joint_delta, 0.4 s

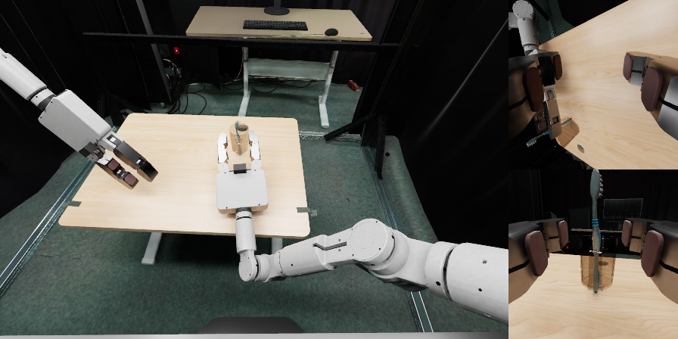R joints -53 114 120 26 -21 -88 -36, 732 50 112, 98 9 18, 9 -100 0, 89. L joints -151 -61 121 -46 102 -108 8, 528 330 118, -19 -57 -80, 25 76 -61, 102. Torso joints 88. Base. Camera 63 -2 682, 67 -1 -74, -1 -100 1

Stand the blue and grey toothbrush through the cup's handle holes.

R524470550652456396438512 L500500500500500500500499 B500500500
